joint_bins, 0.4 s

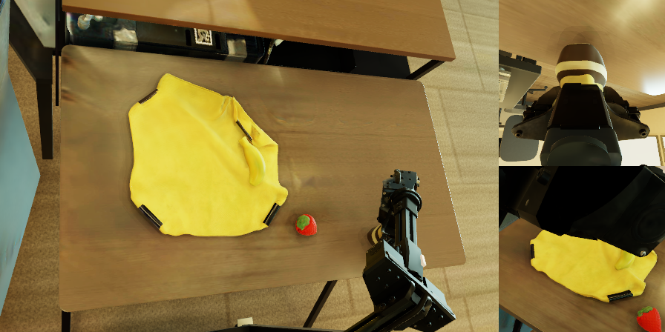R joints -45 36 -6 -41 76 -61, 193 -341 57, -59 -34 -73, 52 -85 -3, 41. Camera 150 249 721, 26 -41 -88, -12 -91 39

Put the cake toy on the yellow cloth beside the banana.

168 128 101 143 175 138 0
